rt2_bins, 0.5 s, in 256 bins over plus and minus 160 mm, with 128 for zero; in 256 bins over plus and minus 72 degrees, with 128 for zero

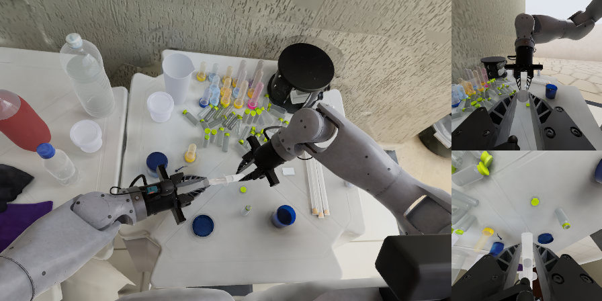R 340 21 104, -21 53 -82, -93 -37 0, 17. L 296 127 170, 37 -91 -21, -93 -38 0, 19. Camera 58 197 880, 41 -16 -90, -5 -99 15

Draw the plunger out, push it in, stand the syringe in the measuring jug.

0 128 128 128 128 128 128 255 126 133 132 128 128 128 255
